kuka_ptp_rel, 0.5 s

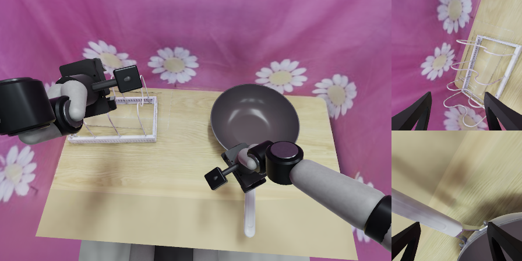R joints -63 85 -84 -130 -16 9 -61, 281 -232 172, -6 4 -100, 88 48 -3, 71. L joints -130 43 -112 -115 74 33 4, 421 91 401, 69 -7 -72, -71 -24 -66, 56. Camera 99 -111 820, 45 0 -90, 1 -100 0

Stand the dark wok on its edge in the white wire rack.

R: PTP_REL {A1 -2.07, A2 0.00, A3 -1.36, A4 5.60, A5 -3.96, A6 -14.26, A7 0.67}
R: GRIP(72.5)
L: PTP_REL {A1 1.24, A2 -5.08, A3 -3.08, A4 0.23, A5 -11.63, A6 -3.95, A7 0.69}
L: GRIP(58.3)
